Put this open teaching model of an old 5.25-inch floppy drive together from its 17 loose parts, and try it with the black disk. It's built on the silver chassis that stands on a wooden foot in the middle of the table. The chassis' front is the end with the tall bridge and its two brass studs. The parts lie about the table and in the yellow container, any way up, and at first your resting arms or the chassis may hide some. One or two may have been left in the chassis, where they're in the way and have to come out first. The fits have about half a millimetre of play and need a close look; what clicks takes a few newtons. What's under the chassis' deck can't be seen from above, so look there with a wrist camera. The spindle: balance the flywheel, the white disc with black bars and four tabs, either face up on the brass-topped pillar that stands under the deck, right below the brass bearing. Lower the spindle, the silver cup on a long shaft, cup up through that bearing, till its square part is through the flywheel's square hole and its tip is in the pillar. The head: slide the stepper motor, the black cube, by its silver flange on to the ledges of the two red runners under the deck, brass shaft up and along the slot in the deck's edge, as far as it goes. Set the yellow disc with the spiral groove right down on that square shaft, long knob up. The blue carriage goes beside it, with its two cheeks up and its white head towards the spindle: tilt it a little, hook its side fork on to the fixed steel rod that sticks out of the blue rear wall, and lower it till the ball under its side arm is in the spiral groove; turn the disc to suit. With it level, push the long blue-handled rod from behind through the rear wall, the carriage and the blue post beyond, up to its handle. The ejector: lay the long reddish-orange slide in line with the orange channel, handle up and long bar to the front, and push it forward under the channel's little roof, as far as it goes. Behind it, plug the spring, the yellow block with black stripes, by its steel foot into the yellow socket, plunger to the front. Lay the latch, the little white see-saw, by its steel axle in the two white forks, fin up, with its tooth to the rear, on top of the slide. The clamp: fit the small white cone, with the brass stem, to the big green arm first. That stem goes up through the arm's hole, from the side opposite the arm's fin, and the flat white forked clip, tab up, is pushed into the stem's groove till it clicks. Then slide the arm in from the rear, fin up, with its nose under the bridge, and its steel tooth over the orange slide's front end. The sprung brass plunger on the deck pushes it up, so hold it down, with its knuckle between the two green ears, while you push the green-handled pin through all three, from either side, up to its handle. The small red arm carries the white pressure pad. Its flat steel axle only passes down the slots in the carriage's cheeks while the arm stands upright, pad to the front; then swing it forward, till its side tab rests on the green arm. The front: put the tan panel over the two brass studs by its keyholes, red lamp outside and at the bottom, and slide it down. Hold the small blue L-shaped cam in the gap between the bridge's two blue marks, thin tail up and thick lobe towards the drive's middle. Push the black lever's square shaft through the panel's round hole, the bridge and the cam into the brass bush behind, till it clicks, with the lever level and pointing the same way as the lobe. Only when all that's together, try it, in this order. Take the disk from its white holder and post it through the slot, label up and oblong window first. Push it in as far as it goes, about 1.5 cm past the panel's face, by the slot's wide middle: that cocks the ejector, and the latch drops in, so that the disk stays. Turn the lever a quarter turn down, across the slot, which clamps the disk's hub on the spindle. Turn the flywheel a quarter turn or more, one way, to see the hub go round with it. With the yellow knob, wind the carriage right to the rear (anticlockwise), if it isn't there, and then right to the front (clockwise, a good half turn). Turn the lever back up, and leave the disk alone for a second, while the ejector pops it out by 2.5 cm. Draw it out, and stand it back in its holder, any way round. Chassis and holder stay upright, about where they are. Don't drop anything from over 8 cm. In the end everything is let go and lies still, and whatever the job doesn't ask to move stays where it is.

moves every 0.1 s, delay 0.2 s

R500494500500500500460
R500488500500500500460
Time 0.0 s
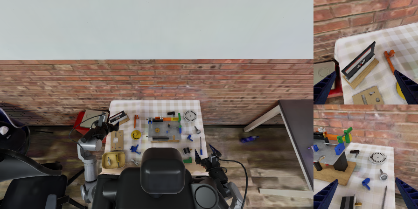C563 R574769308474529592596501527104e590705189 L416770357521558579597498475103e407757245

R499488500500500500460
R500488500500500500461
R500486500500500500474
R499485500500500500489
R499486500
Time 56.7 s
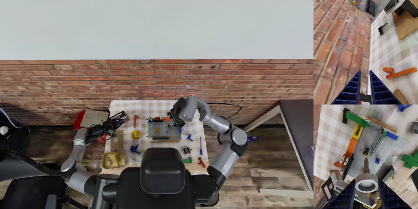C563 R521746342484598513544519412040e590693303 L437778358587519545510584447017e386732267

R485502498496504502490
R489502499497502501490
R490503499497502501490
R488505498497503501490
R487506498496503502490
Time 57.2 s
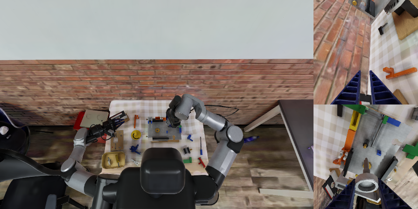C563 R515747342483598508537514408040e585692306 L437778358587519545510584447017e386732267

R486506498496503502490e492498504
R486507498496503502490e492497504
R487506499497503501490
R487506498497503501490
R491503499
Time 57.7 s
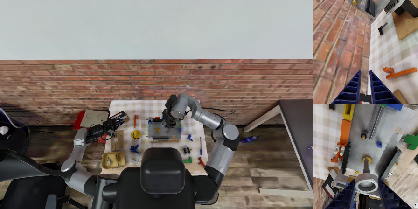C563 R509751341481598503531509405040e581693308 L437778358587519545510584447017e386732267

R492505499498502501490
R490507499497502502490
R490508498497502502490
R491508498497502501490
R491507498498502501490
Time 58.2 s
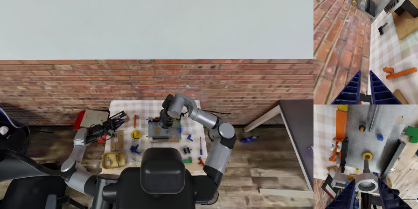C563 R504754340479598499527505404040e578694310 L437778358587519545510584447017e386732267

R492507498498502501490
R494506498
R494505498498501501490
R496506499
R497506499
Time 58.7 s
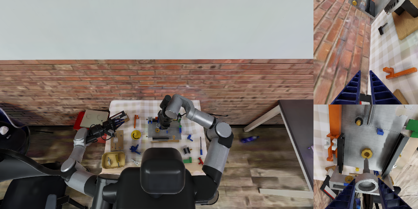C563 R500756340477597497524503403040e575696311 L437778358587519545510584447017e386732267

R497506499499501500490
R497505499
R497506499
R497505499499500501490
R497505498
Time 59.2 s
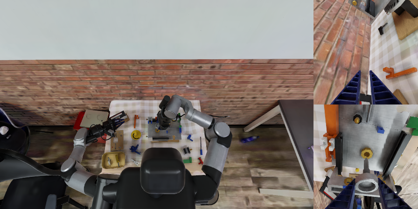C563 R499759340477597496523502403040e575698311 L437778358587519545510584447017e386732267

R498505498
R499505499
R499505499
R499506498
R499506498
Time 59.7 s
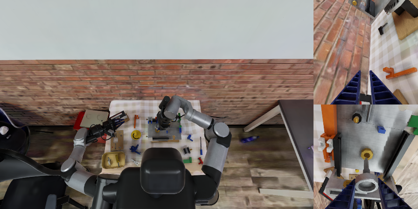C563 R499761340477597496523501403040e574699311 L437778358587519545510584447017e386732267

R499505498
R499503498
R499502498
R499501498
hold
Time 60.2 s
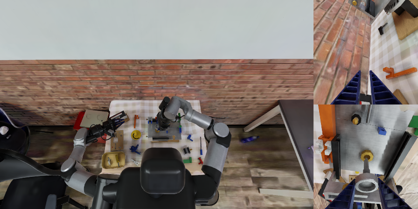C563 R499763340477597496522501403040e574700311 L437778358587519545510584447017e386732267

hold
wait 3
R500502500499496500490
R500504500499491499490
R501503501500495499490
hold
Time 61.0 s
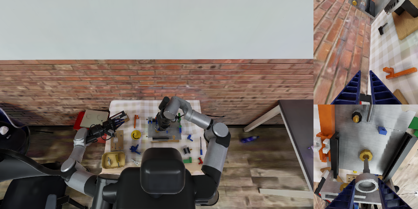C563 R498764339477597493530500405040e574700311 L437778358587519545510584447017e386732267

R501499502
R501499502
R501499502
R501499501
hold
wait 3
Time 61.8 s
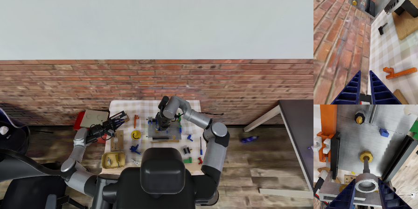C563 R499764339477597493530501405040e573701311 L437778358587519545510584447017e386732267

R500505500
R500510500
R500513499
R499513498
R499509498
R501509500
R501509500
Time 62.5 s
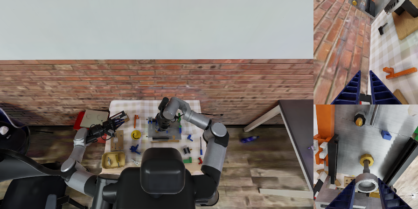C563 R498769340477597494530501405040e573703311 L437778358587519545510584447017e386732267

R501510500
R501510500
R501509500
R501508500
R501508500
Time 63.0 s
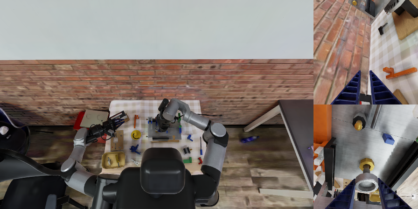C563 R498772340477597494531501405040e573704311 L437778358587519545510584447017e386732267

R501506500
R500505500
R500506500
R501507500
R501507500
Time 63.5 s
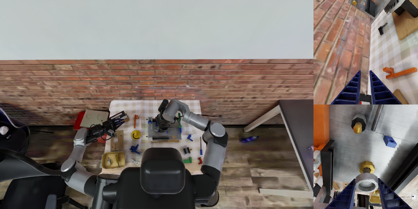C563 R498774340477597494531501405040e573705311 L437778358587519545510584447017e386732267

R501508500
R501505500
R501504500
R501505501
R501506501
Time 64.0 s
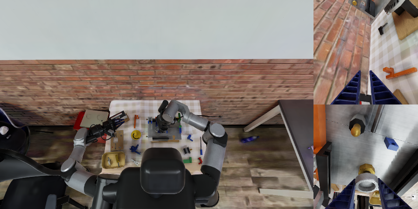C563 R498776339477597494531501405040e573707311 L437778358587519545510584447017e386732267

R501506500
R501506500
R501506500
R501504500
R501503500
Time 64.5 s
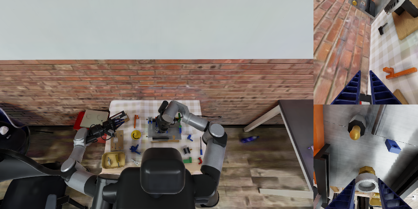C563 R498778339477597494531501405040e573707311 L437778358587519545510584447017e386732267

R501502501
R501502501
hold
hold
hold
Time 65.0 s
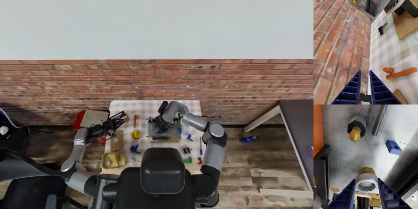C563 R498779339477597493531501405040e573708311 L437778358587519545510584447017e386732267

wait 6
R501503500
R501505500
R501504500
R501504500
R501504500
R501504500
R501504500
R501504500
R501504500
R501504500
R501504500
R501504500
R501504500
R501504500
R501504500
R502503500
R503502501
R502502501
R502503501
R502503501
R501503501
R501503500
R501503500
R502504500
R502504500
R502504500
R502504501
R502504501
R502504500
R502504500
R502504501
R502504501
R502504500
R502504500
R502504501
R502504501
R502504500
R502504500
R502504501
R502504501
R502504500500500499514
R502504500500500499509
R500502500499500500505
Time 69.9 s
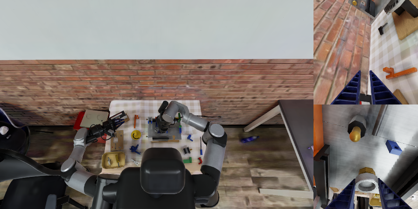C563 R499779340478597494531501405043e573708311 L437778358587519545510584447017e386732267

R498499499
hold
hold
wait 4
R501496501 L498500494499500500536
R502491501 L496500489498499500536
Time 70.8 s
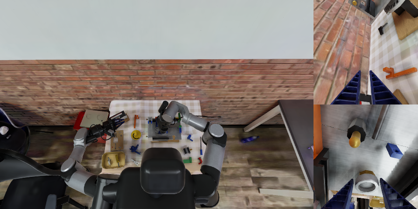C563 R499780340478597493531500405049e573708311 L437778358587519545510584447017e385731266

R503489502 L495500486497499500521
R503489502 L496500485497499500500
R502491502 L496500489498499500500
R503494501 L499501488497500500500
R505496500 L500501487496499501500
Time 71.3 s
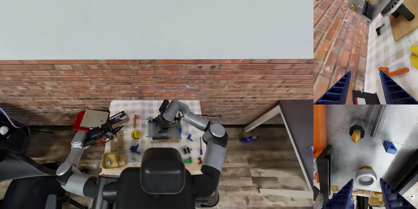C563 R500775340478597493531500405049e573706311 L435778352587521545510582443052e382728261

R506496499 L500501485496499501500
R506496499 L501501484497499500500
R506497499 L501501485497499500500
R506497499 L501502485496499500500
R506497498 L501501486496499500500
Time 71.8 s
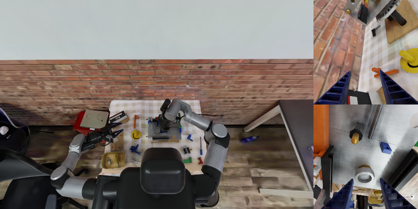C563 R502773339478597493531500405049e576705310 L435778344586524545510578439052e379724255

R504498499 L501501489
R508499498 L503501490498500500500
R512500496 L506502489497499500500
R514500496 L508502487496499500500
R514500495 L508502486496499500500
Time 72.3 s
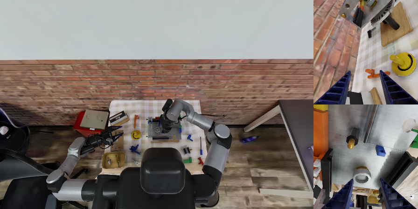C563 R506772338478597493531500405049e579704309 L437779339585527545511575435052e377721251

R514500496 L507502487497499500500
R513500496 L507502487497499500500
R513499495 L508502487496499501500
R511499496 L507502489497500501500
R511500497 L508502491497500500500
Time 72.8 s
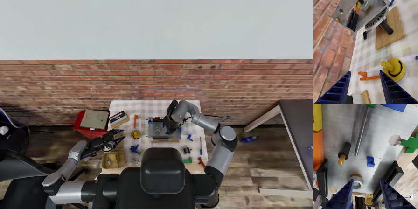C563 R513772336478597493531500405049e585703306 L441780332584531545512571430052e375718247

R513500497 L509503491497499500500
R514499497 L511503490497499500500
R514499497 L511503490497499500500
R514499497 L511503490497499500500
R514500497 L511503489497499500500
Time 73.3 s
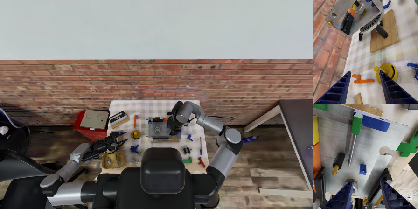C563 R519771334478597493531500405049e591702302 L445781328583533545512568427052e375715245

R514499497 L511503489496499500500
R514499497 L510503490496500500500
R513500498 L511503491497500500500
R513500498e509503491 L512504492498499500500
R514499497 L513503492497499500500
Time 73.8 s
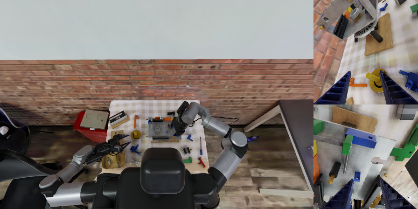C563 R527771333478597493531500405049e596701298 L451783324582536544513564424052e374714244

R515499497 L513503492497500500500
R515500498 L513503492498500500500
R515500498 L513503493498499500500
R515500497 L513502492497499500500
R514499498 L513502492497500500500
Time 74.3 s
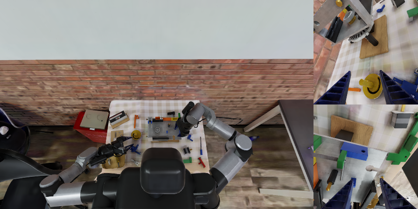C563 R534770332478597493531500405049e600701294 L457785321581539544514560421052e374714244

R514500498 L513502494498500500500
R514500499 L513502495498500500500
R514500498 L514502494497500500500
R515500499 L515502494
R515500499 L514502494498500500500
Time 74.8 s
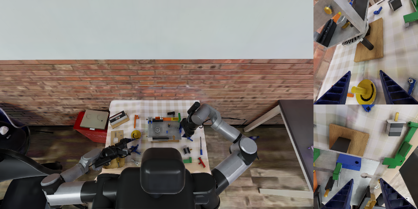C563 R541770331478597493531500405049e604699290 L463786318581541543515556418052e374715245

R515500499 L514502494497499499500
R515500499 L514502494
R515500500 L514502494498500500500
R515501500 L514502495498500500500
R515501500 L514502496498500500500
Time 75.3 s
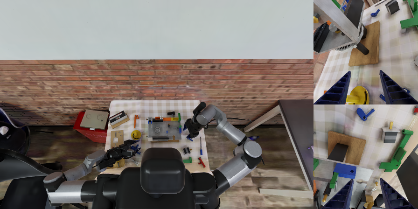C563 R549770330478597493532500405049e608697286 L470788315580543542516553416052e375717248

R515501500 L515503496498499500500
R516501500 L515502495498499500500
R516501500 L515502495497500499500
R515501500 L515502496
R515501500 L515502496498500500500
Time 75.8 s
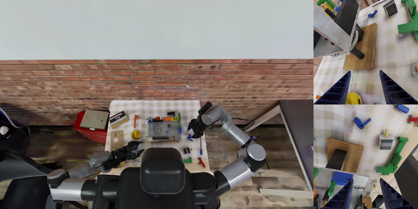C563 R556770329478597493532500405049e610696282 L476790313579545541516549415052e376720251

R516501500 L514502495498499500500
R516501500 L515501495498499500500
R515502500 L515502495497500500500
R515503500 L515501496
R516503500 L514502496498500500500
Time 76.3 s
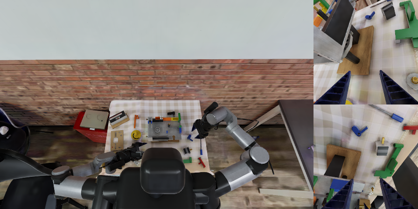C563 R563770329478597493532500405049e612694279 L483791311578547540517546413052e378723255

R516502500 L515502496
R516502500 L515502496498500500500
R515502500 L515502496497499500500
R515502500 L515502496
R515503500 L515502496498500499500
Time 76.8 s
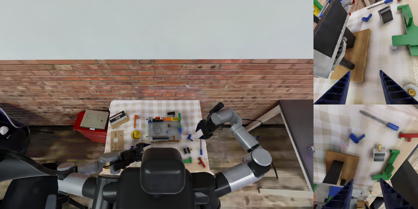C563 R571772328478597493532500405049e614693276 L490793310577550539518542411052e381727260

R516504500e503503493 L514503496
R516504499e503504493 L514503498498500500500
R515505499 L514503497497499500500
R515505499 L514503498
R516504499 L514503496498500500500
